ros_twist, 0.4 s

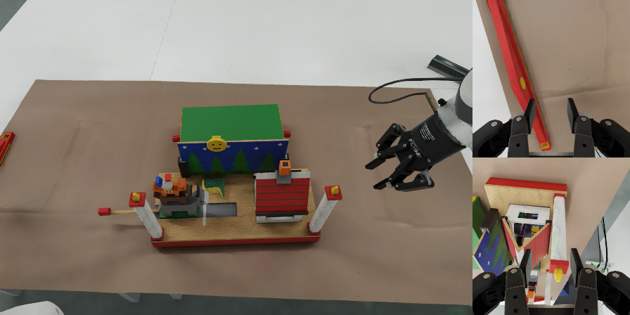R 338 -287 292, -3 44 -90, -99 -15 -4, 45. L 413 713 150, 0 -1 -100, -15 -99 1, 44. Camera -2 -10 827, 57 2 -82, 4 -100 0

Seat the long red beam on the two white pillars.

right_twist: {linear: {x: 0.067, y: -0.046, z: -0.013}, angular: {x: -0.20, y: -0.09, z: 0.29}}
right_gripper: {position: 0.045}
left_twist: {linear: {x: -0.010, y: 0.093, z: -0.061}, angular: {x: 0.00, y: 0.01, z: 0.33}}
left_gripper: {position: 0.043}
